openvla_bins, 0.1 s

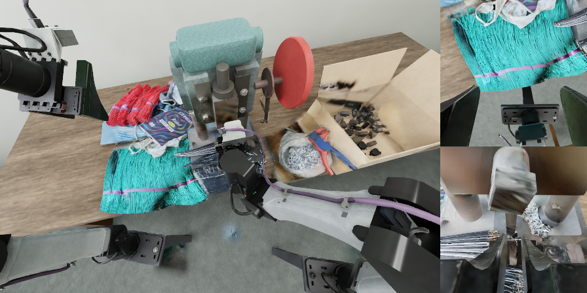R 23 -21 534, -17 -76 62, 98 -21 2, 15. L -308 -76 359, 12 2 99, 99 9 -12, 87. Camera 560, -6 -49 -87

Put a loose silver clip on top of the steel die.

128 128 128 128 128 128 41 128 128 128 128 128 128 255
